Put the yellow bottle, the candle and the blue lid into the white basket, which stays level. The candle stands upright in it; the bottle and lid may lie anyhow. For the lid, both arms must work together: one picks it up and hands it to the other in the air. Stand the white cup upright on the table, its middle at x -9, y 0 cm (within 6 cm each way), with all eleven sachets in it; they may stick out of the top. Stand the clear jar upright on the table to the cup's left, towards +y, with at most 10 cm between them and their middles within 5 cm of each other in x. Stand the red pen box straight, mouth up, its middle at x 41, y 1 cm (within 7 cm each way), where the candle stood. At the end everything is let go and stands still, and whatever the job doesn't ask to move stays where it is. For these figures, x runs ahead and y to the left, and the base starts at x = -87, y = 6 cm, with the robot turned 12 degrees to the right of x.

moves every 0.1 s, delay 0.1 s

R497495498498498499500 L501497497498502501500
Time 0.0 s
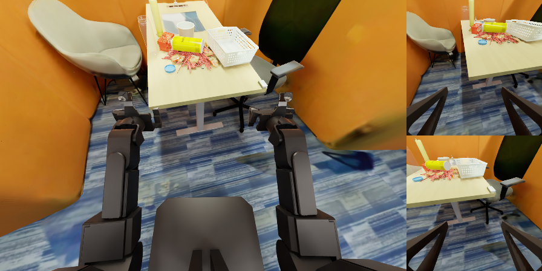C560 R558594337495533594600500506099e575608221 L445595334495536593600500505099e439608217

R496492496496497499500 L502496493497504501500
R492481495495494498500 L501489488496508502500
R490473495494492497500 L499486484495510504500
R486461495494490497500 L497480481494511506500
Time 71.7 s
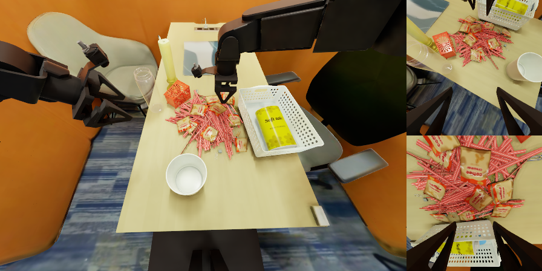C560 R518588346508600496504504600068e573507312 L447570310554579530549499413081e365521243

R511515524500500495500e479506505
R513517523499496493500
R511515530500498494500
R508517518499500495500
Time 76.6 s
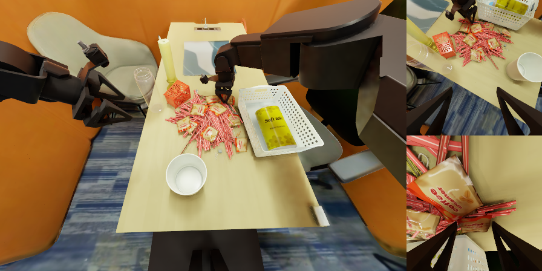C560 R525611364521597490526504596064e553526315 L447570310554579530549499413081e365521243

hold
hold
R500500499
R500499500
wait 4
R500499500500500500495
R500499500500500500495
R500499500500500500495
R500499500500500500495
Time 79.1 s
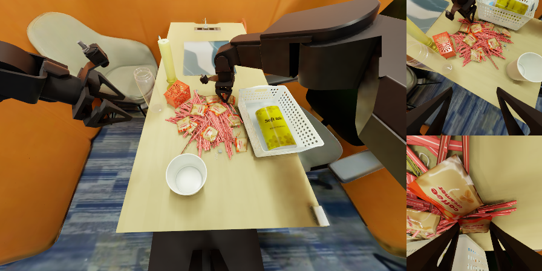C560 R525611364521597489526505596054e553526315 L447570310554579530549499413081e365521243

R499486504
R499482505502500501500
R493479507503500501500e503488500
R487479506
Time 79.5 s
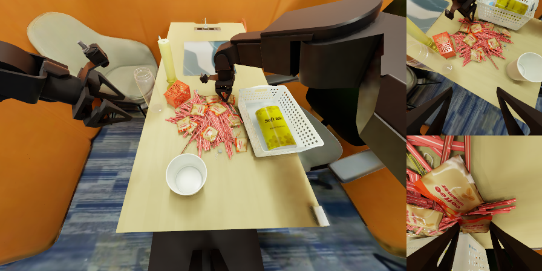C560 R525609364521597489526505596054e553525315 L447570310554579530549499413081e365521243

R488485506
R489488505
R490488506
R492488506
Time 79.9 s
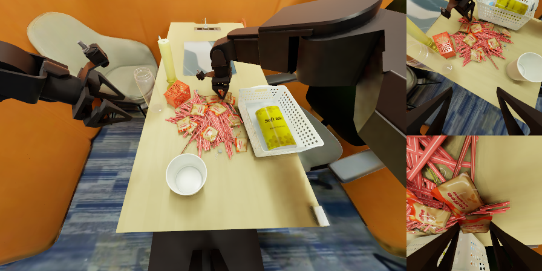C560 R521606364521597489526505596054e551524315 L447570310554579530549499413081e365521243

R492488507
R494489506
R497490505
R499491505
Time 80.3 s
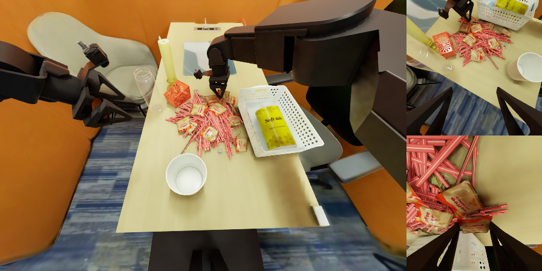C560 R519605365521597489526505596054e549524315 L447570310554579530549499413081e365521243

R500491505
R500491505
R500491505
R500493504
R501496502
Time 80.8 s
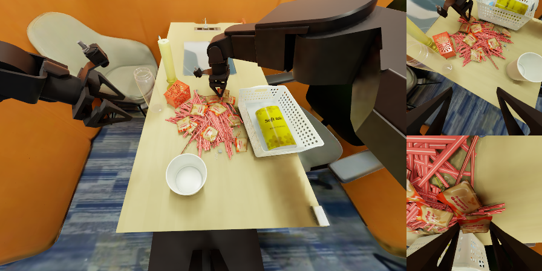C560 R519604365521597490526504596054e549523315 L447570310554579530549499413081e365521243

hold
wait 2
R498494497
R497489495500498500500
R493484485500494501500
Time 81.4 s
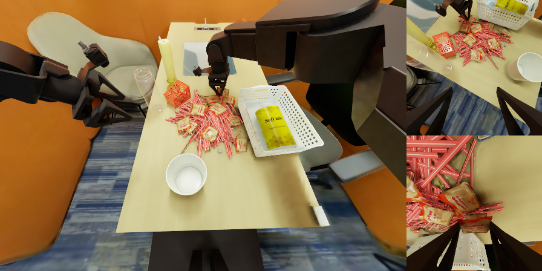C560 R518602365521597491526504597054e550521315 L447570310554579530549499413081e365521243

R493483478500494502500
R491484469499491502500
R488486465499489502500
R487489466499489502500e512478497
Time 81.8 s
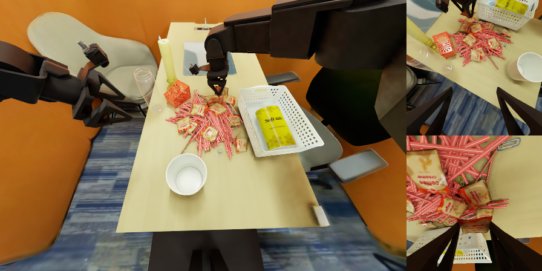C560 R515596358519598493519503598054e557514315 L447570310554579530549499413081e365521243

R488491465499489502500e509479497
R492493464499490501500
R493497460499489501500
R497501471499492500500
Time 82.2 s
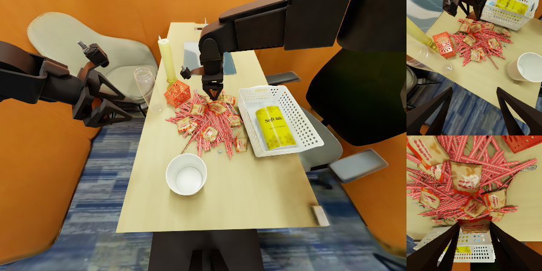C560 R508591343515599495504504600054e561507314 L447570310554579530549499413081e365521243

R495498471499492501500
R493495470500492502500
R492493462499489502500
R493495473499492501500
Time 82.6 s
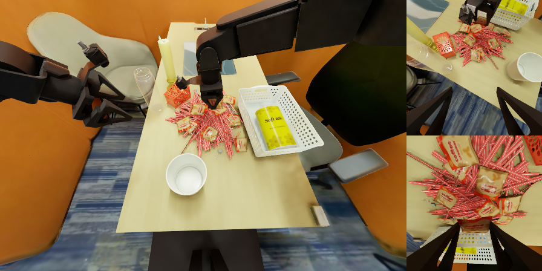C560 R506590332514599496494505600054e563504313 L447570310554579530549499413081e365521243

R493496473500492501500
R491496470500492502500
R488494461499489503500
R493496473500492502500
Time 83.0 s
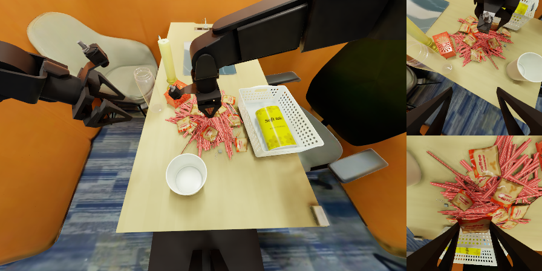C560 R502588321512599497483505598054e564502312 L447570310554579530549499413081e365521243

R493497473500492501500e495491499
R490497469500491502500e493491499
R489496462500488501500
R492500470500491500500
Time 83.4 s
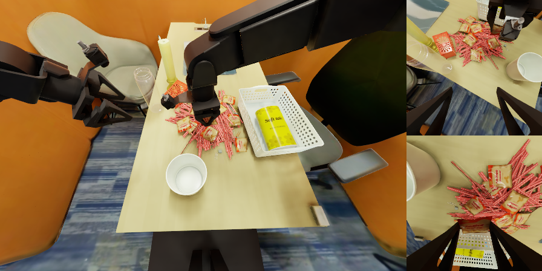C560 R499586311509600498474504596054e563499312 L447570310554579530549499413081e365521243

R492501470500491501500
R490500468500490502500
R487499459499488502500
R489500470500491502500
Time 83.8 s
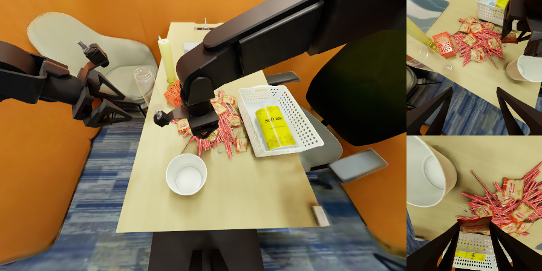C560 R495586299507600499464503593054e559499312 L447570310554579530549499413081e365521243

R491501470500491502500
R490502468500491502500
R487502459498488502500
R490503467498490501500
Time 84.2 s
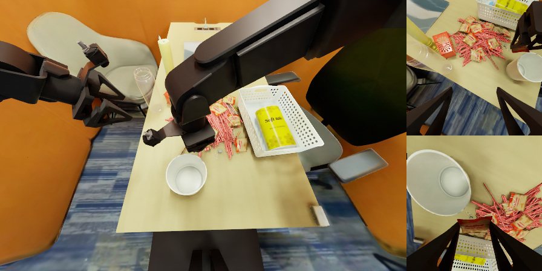C560 R492586291504600501456501590054e555499312 L447570310554579530549499413081e365521243

R493503475499493501500
R494504477499494502500
R494504475498493502500
R495505476498494501500
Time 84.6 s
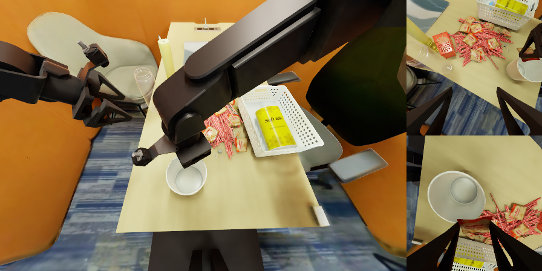C560 R489585283502600502448500586054e550499312 L447570310554579530549499413081e365521243

R496505481498495501500
R496504483498495500500
R497504485498497500500
R497504485498497501500
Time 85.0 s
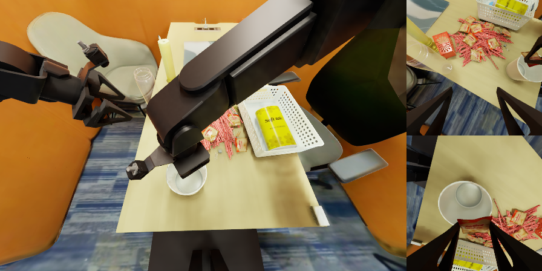C560 R488585278501600502444499583054e547499312 L447570310554579530549499413081e365521243

R498504484497496501500
R497504485498496501500
R497504487498497500500
R499504489
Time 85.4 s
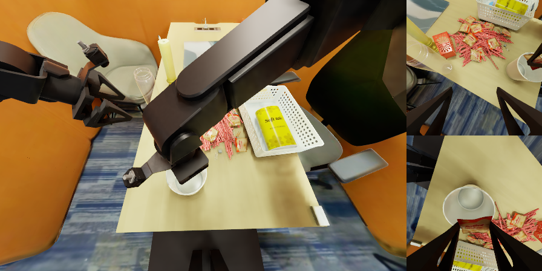C560 R486585275500600502442499581054e545500312 L447570310554579530549499413081e365521243

R500504492
R500504493
R500504492
R500504493
R500503494
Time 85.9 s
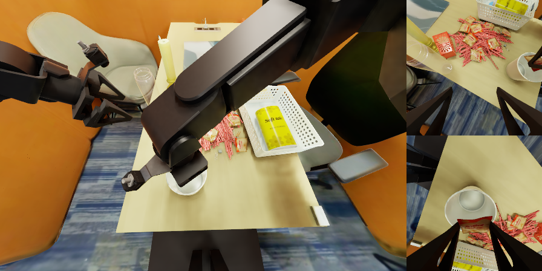C560 R486586274500600501441500581054e544501312 L447570310554579530549499413081e365521243

R500501497
hold
hold
hold
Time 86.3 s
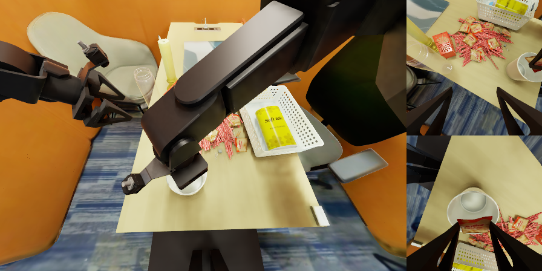C560 R486586273501600500441501581054e544502313 L447570310554579530549499413081e365521243

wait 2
R500508500
R500515501
R502520501
R502520503
R501518505e502521504
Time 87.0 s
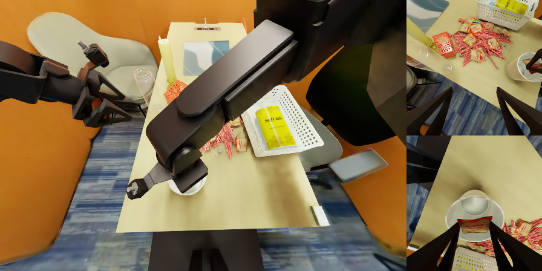C560 R486591272500600499440500580054e543506313 L447570310554579530549499413081e365521243

R500517504e503523504
R500511502
R501508506
R502509508
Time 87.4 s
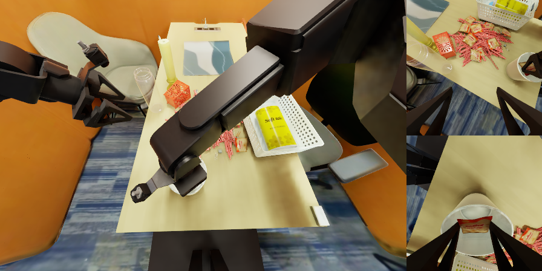C560 R486596271499600499439501579054e542513314 L447570310554579530549499413081e365521243

R502510507
R502510505e505514502
R501510507e507515502
R500509504
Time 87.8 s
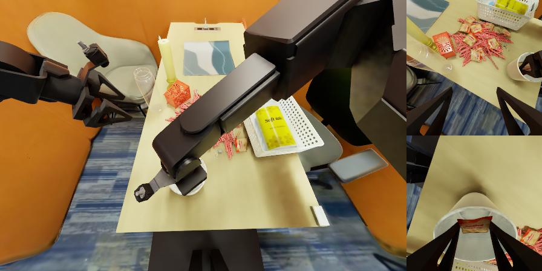C560 R486600271500600499438501579054e542516315 L447570310554579530549499413081e365521243

R501507508501503500500
R502506509501503500500
R503505507501503500514
R504504508
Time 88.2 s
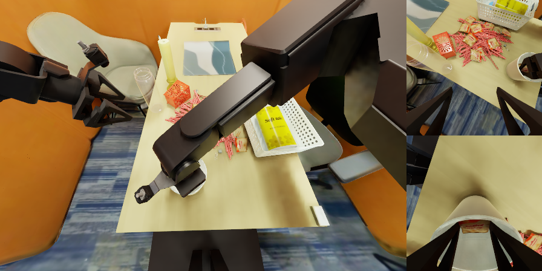C560 R485601271499600499439500579056e542519315 L447570310554579530549499413081e365521243

R504503507
R504503506500502499493
R504503506500501499493
R504503506501502499495
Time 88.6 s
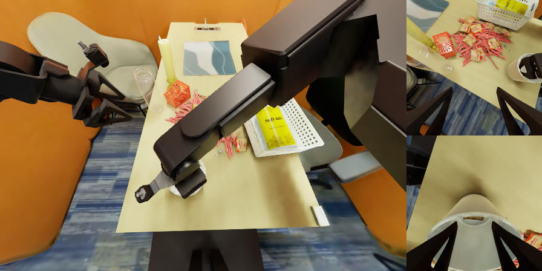C560 R486602272499600499439500579061e543519315 L447570310554579530549499413081e365521243

R502502505
R501501502
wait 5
R500496504500500500494
R500492507500500500494
